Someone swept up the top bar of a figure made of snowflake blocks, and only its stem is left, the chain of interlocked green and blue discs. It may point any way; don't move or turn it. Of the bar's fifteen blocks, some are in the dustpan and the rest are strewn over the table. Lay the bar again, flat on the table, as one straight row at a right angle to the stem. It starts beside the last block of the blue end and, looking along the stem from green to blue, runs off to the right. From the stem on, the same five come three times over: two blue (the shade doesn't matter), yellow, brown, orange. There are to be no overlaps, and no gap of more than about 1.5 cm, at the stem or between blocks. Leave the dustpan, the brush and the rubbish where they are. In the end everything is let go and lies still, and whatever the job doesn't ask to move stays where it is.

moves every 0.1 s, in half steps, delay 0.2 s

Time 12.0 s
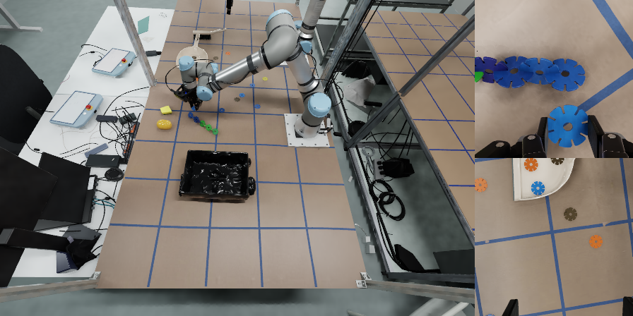C561 R491663592491599506514495599088 L441743470501600499418501557038

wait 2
L500508500
L500514500
L500520500
L500526500
L502530500
L502530500
L502528500
L502526500
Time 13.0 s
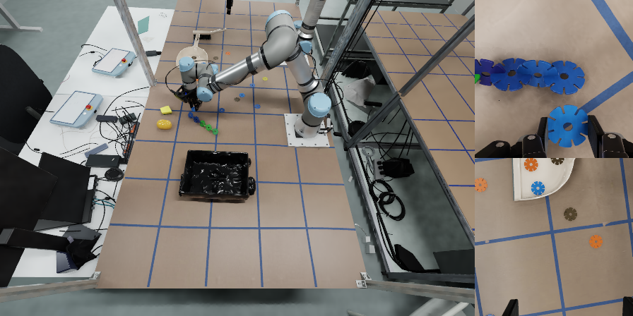C561 R491663592491599506514495599088 L441745470500600499418500557038

L502524500
L502522500
L502520500
L502518500
L502518500
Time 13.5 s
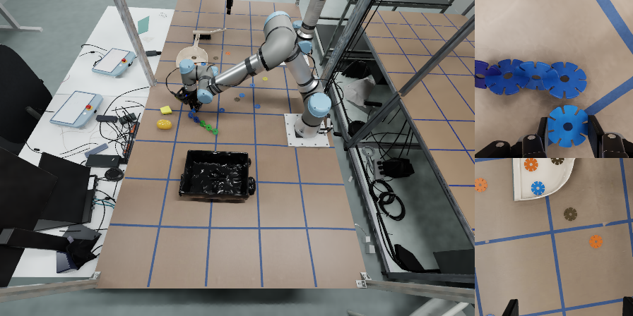C561 R491663592491599506514495599088 L441748470500600499418500557038

L502516500
L502516500
L502516500
L502514500
L502514500
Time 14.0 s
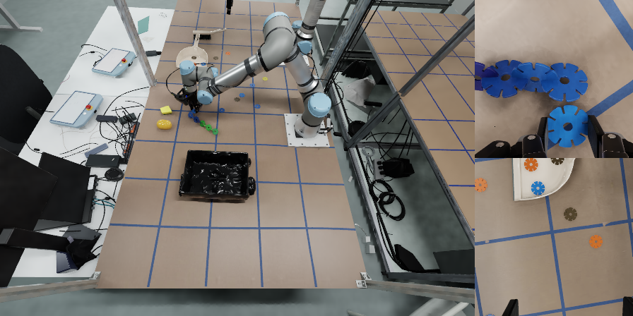C561 R491663592491599506514495599088 L440749470500600499418500557038

L502514500
L502514500
L502516500
L502516500
L502514500
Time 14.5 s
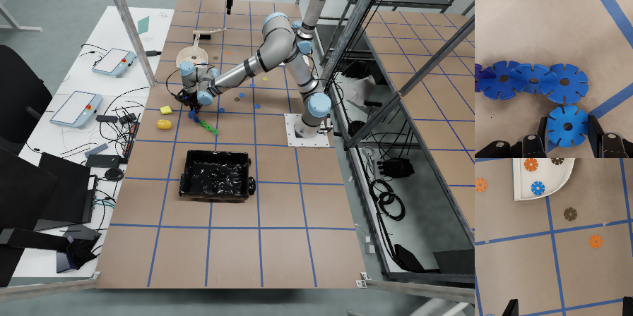C561 R491663592491599506514495599088 L440750469500600499418500557038

L502512500
L502510500
L502508500
L502508500
L502506500
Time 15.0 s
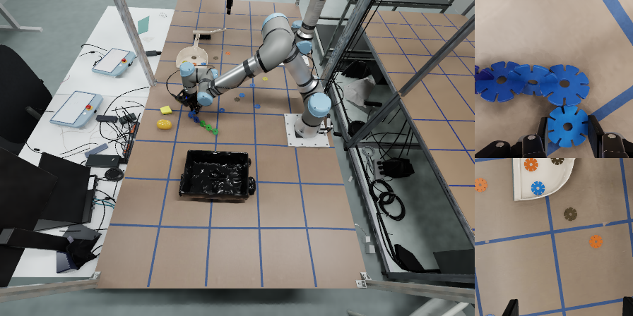C561 R491663592491599506514495599088 L440752469500600499418500557038

hold
hold
hold
hold
hold
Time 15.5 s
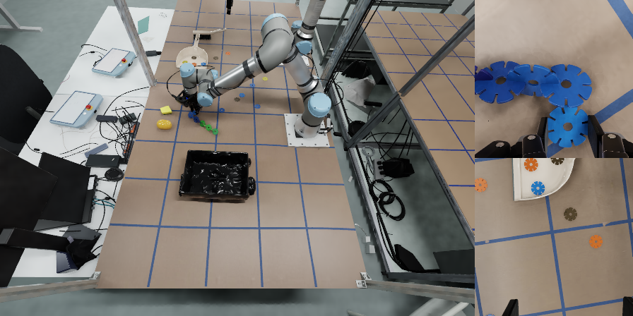C561 R491663592491599506514495599088 L441753469501600499418501557038

L500490500500500500507
L500484500500500500507
L500454500500500500507
L500424500500500502507
L498428500
L498442500
L498462500
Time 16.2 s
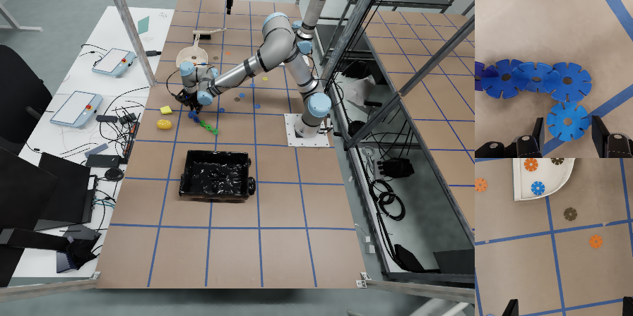C561 R491663592491599506514495599088 L441749469501600499418501557045

L498478500
L496488500
L498496500
hold
L500504500
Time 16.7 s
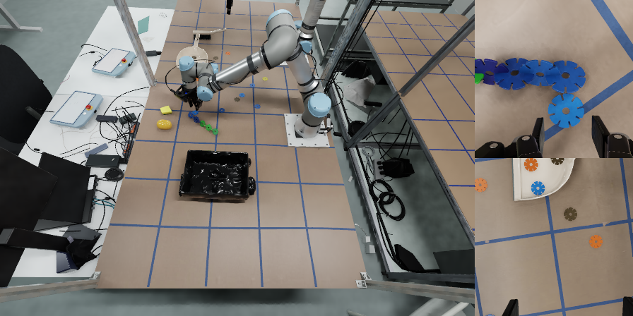C561 R491663592491599506514495599088 L441743469500600499418500557045

L500506500
L500506500
L500506500
L500506500
L500506500
L502504500
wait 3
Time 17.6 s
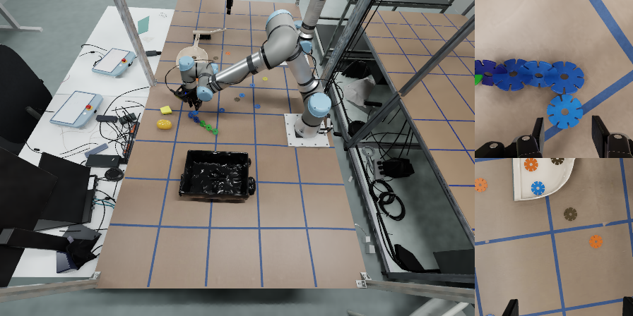C561 R491663592491599506514495599088 L441743469500600499418500557045

hold
L510502504
L538506509
L578512518
L625516529
L667520536
L697526538
L707526535
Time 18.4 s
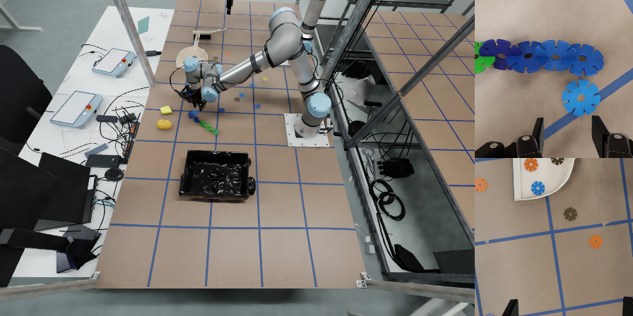C561 R491663592491599506514495599088 L449745471500600499418501557045

L695526532
L657520523
L606512516
L562506509
L532500505
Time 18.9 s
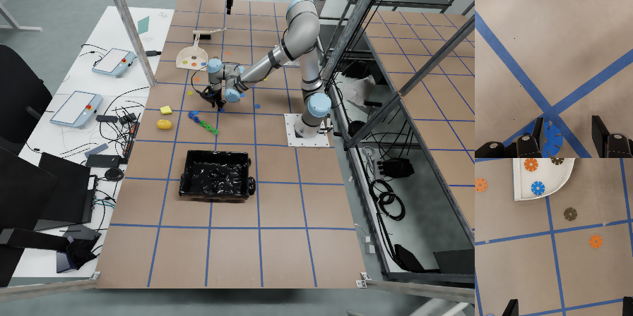C561 R491663592491599506514495599088 L477749476500600499418501557045

L514498504
L504498502
hold
L494498500
L494498500
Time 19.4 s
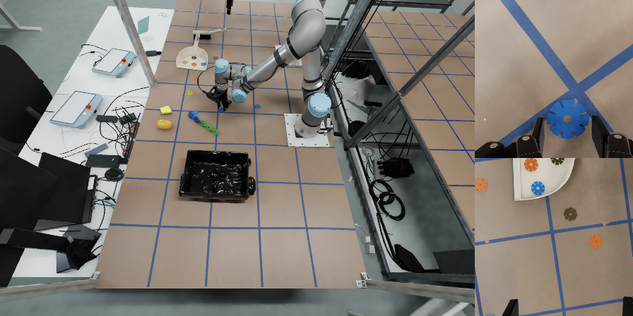C561 R491663592491599506514495599088 L484750477500600499418500557045

L494498500
L494498500
hold
hold
hold
L502504498
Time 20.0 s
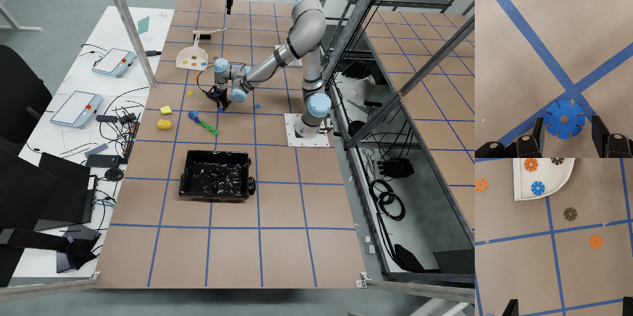C561 R491663592491599506514495599088 L483749477500600499418500557045

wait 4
L502502500
L500504500
L500506500
L500508500
L500508500
L500508500
L500508500
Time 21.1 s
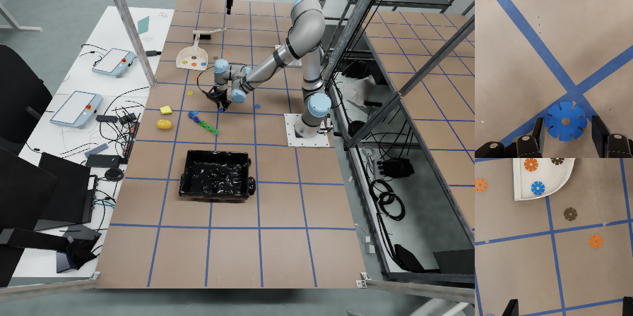C561 R491663592491599506514495599088 L483750477500600499418500557045

L500508500
L500508500
L500508500
L500508500
L500508500
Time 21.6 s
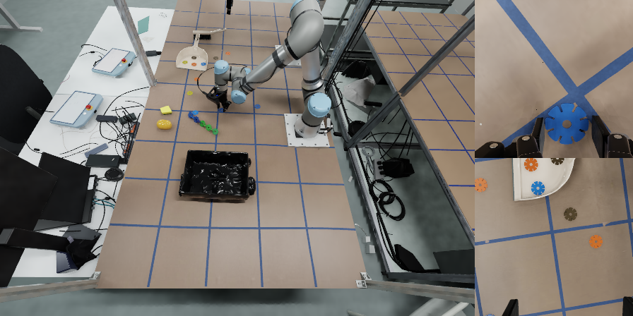C561 R491663592491599506514495599088 L483752477500600499418500557045

L500508500
L500506500
L500504500
hold
hold
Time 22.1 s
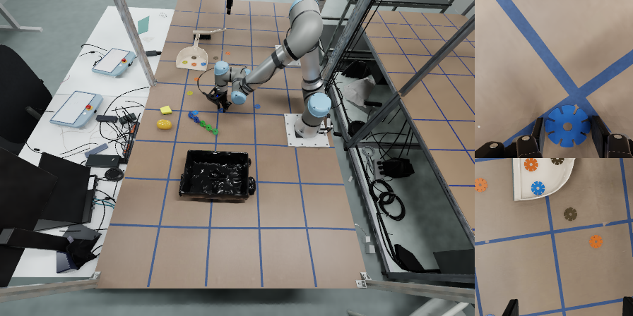C561 R491663592491599506514495599088 L483753476500600499418500557045

hold
hold
L498500500
L498502500
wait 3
L500500500
hold
L500498500
hold
L500496500
L500492500
L500492500
L500492500
L498492500
L498494500
L498496500
hold
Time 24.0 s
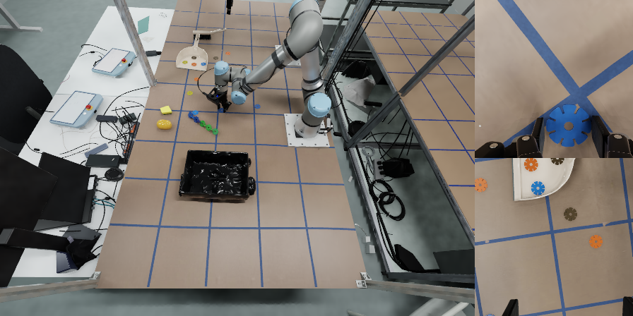C561 R491663592491599506514495599088 L483753476500600499418501557045

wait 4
L500504500
L498506500
L498506500
L500506500
L500506500
L500504500
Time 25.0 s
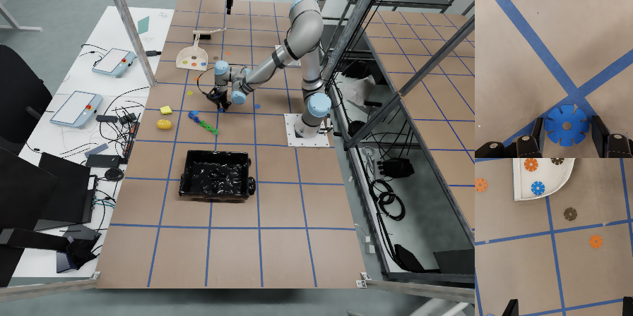C561 R491663592491599506514495599088 L483752476500600499418500557045

hold
hold
hold
hold
hold
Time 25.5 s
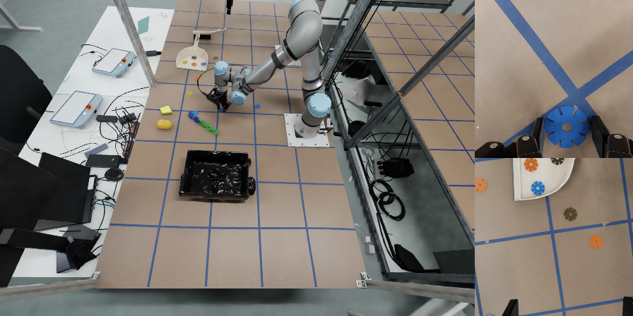C561 R491663592491599506514495599088 L483753476500600499418500557045

hold
hold
hold
hold
hold
hold
L500500500
hold
hold
hold
hold
hold
L500502500
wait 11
L502498500500500500492
L502494500500500500492
L502484500500500500492
L502476500
L500500500
hold
L498504500
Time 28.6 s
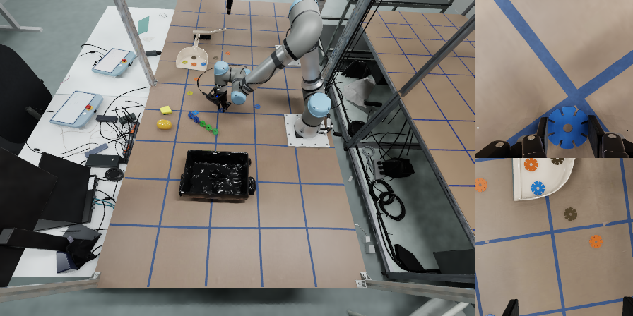C561 R491663592491599506514495599088 L483753476500600499418500557038

L498504500
hold
hold
L500498500
L500496500
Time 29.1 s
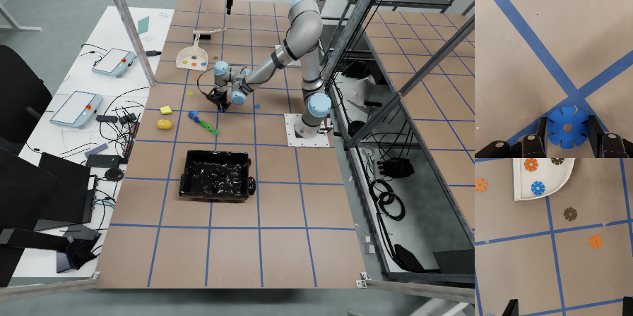C561 R491663592491599506514495599088 L483753476500600499418500558038

L500484500
L500474500
L480450500
L458428503
L460436503
L468452503
L480468502
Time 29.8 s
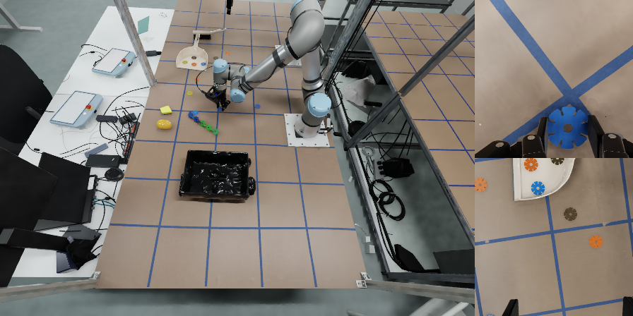C561 R491663592491599506514495599088 L481749476500600499418500557038

L490482502
L494488502
L498492502
L498494502
L500496502
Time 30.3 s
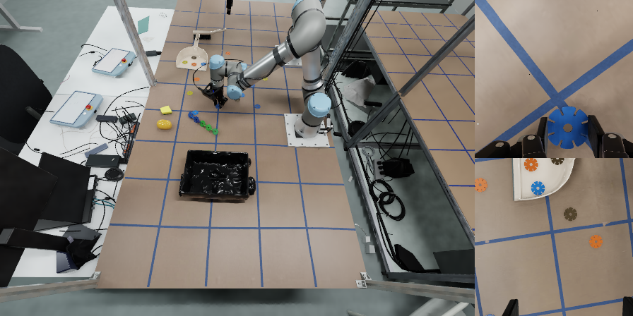C561 R491663592491599506514495599088 L478744477500600499418500557038

hold
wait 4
L482504500
L434510501
L374520503
L326534506
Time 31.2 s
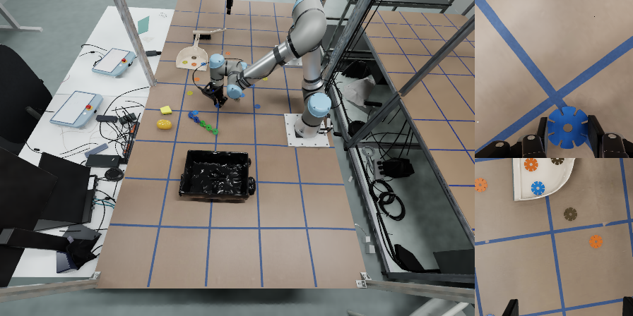C561 R491663592491599506514495599088 L477743477500600499418500557038

L308542506
L332542506
L380534503
L426524502
L462514499
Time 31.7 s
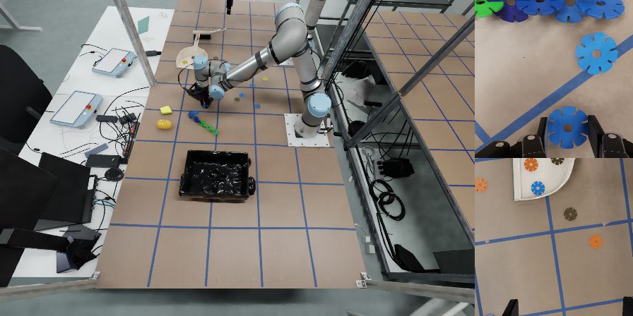C561 R491663592491599506514495599088 L454747478499600499418500557038

L482508498
L492506498
L496504498
L498504498
hold
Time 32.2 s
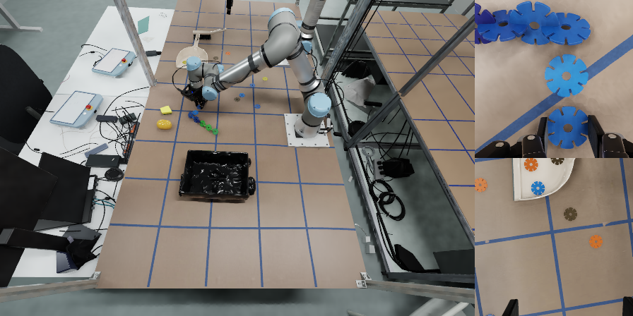C561 R491663592491599506514495599088 L447749478500600499418500558038

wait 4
L502504500
L502516502
L504520502
L502520502
L502516502
L502510502
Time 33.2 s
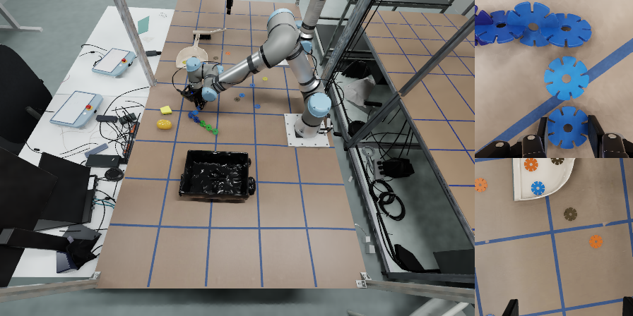C561 R491663592491599506514495599088 L447751478500600499418500557038

L502506502
hold
hold
hold
hold
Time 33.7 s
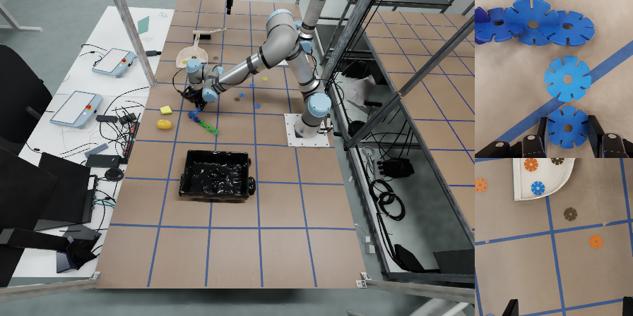C561 R491663592491599506514495599088 L447753478500600499418500557038

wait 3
L498492500500500498506
L498484500500500498506
L488454516500500500506
L477426533500500500506
L479430530
L483442524
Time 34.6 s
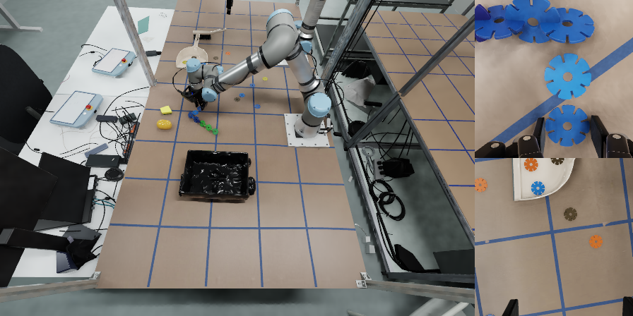C561 R491663592491599506514495599088 L448752478501600499418501557044

L488462514
L492478508
L494486504
L496490502
L498492500
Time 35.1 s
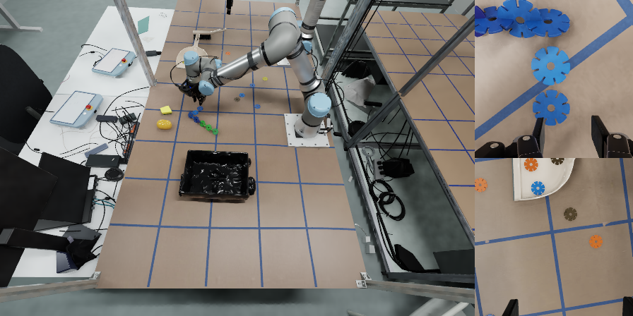C561 R491663592491599506514495599088 L445744482501600499418501558044

L498496500
hold
hold
hold
hold
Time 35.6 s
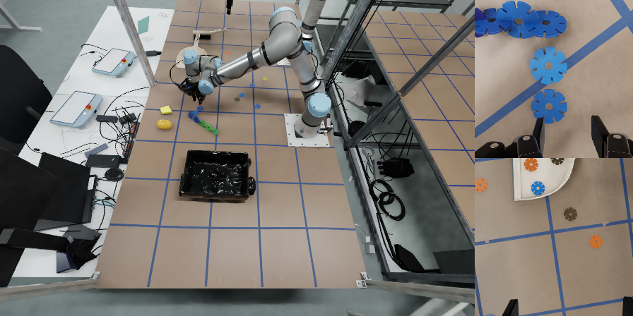C561 R491663592491599506514495599088 L445743482500600499418501558044

L490504510
L465510543
L432518588
L409532632
L398540664
L404544672
L425540650
L452532605
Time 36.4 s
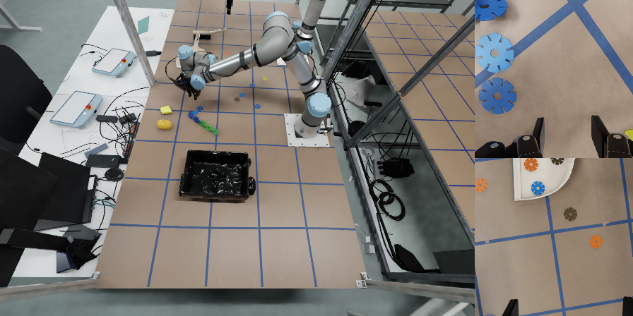C561 R491663592491599506514495599088 L436745493500600499418500557044

L473522565
L489516534
L496510516
L500508508
L502508504
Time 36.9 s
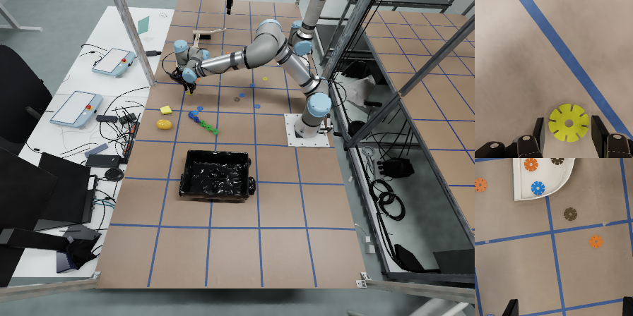C561 R491663592491599506514495599088 L427749511500600499418500557044

L502506502
L502504500
hold
hold
hold
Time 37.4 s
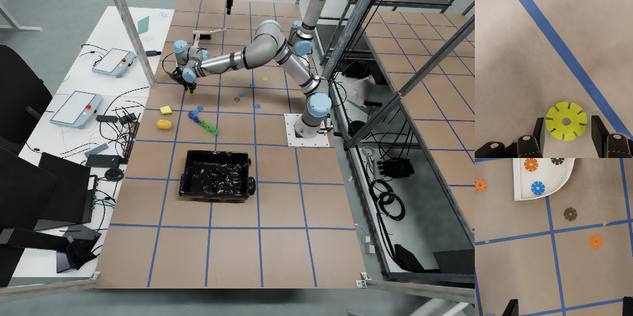C561 R491663592491599506514495599088 L427750512500600499418501557044

hold
L500502498
L500504500
L500508500
L500508500
L500510500
L500510500
L500510500
L500510500
L500510500
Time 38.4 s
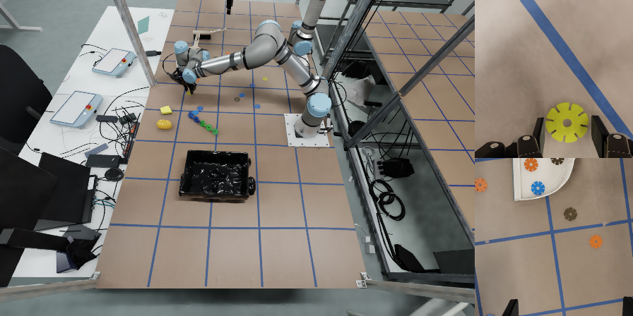C561 R491663592491599506514495599088 L427751512500600499418501558044

L500510500
L500510500
L500510500
L500510500
L500508500
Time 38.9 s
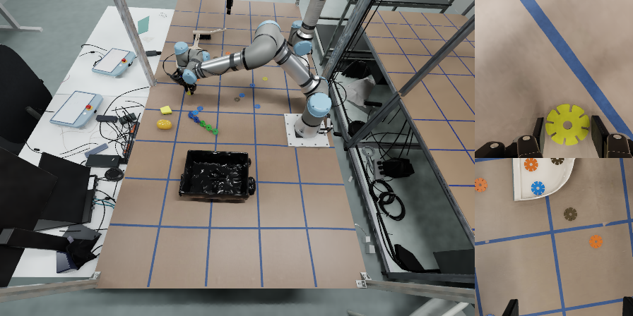C561 R491663592491599506514495599088 L427752512500600499418501558044

L498506500
L498504500
hold
hold
hold
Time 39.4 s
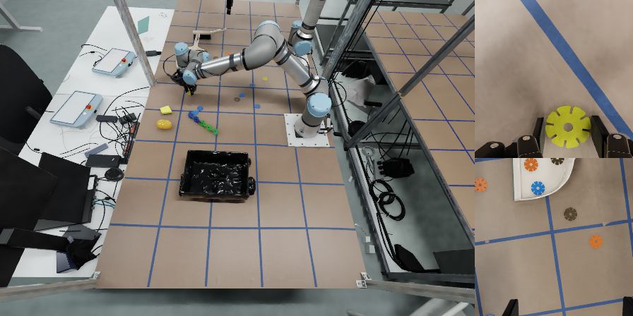C561 R491663592491599506514495599088 L427753512500600499418501558044

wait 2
L500498500500500500493
L500494500500500500493
L500484500500500500493
L500476500
L518450486
L531424471
L529430473
